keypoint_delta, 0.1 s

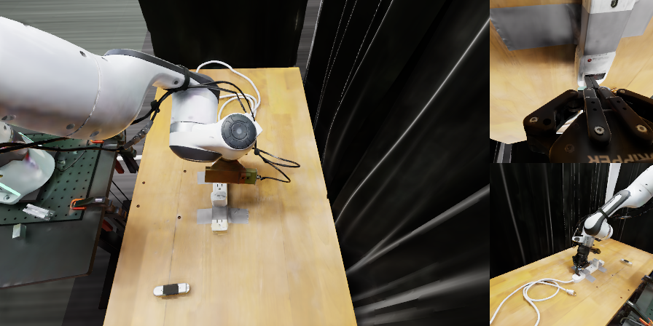R -67 679 488, -16 87 47, -99 -16 -4, 0. Camera 727, 0 84 55, 100 0 0

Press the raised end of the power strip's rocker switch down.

R501514502502498502501498502
